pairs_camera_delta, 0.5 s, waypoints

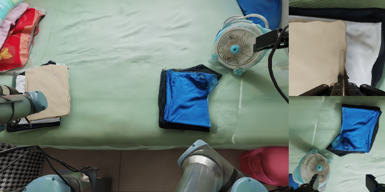R 340 -126 430, 2 -2 100, -100 -1 2, 88. L -595 13 803, -15 12 98, -97 15 -17, 5. Camera 802, -3 -44 -90

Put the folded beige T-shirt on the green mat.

L: position x=+40 y=-7 z=+8 rotation rx=-0.3 ry=-0.3 rz=-0.3 grip=-5
